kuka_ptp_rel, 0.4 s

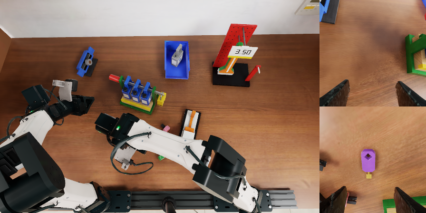R joints 63 124 100 -66 10 -87, 212 116 71, 15 -7 -99, 49 87 1, 55. L joints 30 99 53 -15 41 27, 377 337 86, 65 -39 -65, -26 -92 30, 54. Camera 56 36 790, 37 1 -93, -1 -100 -1

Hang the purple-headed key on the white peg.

R: PTP_REL {A1 -0.31, A2 0.40, A3 0.42, A4 0.18, A5 0.02, A6 -0.19}
R: GRIP(54.2)
L: PTP_REL {A1 4.65, A2 19.79, A3 26.53, A4 -6.30, A5 6.84, A6 -5.83}
L: GRIP(53.0)
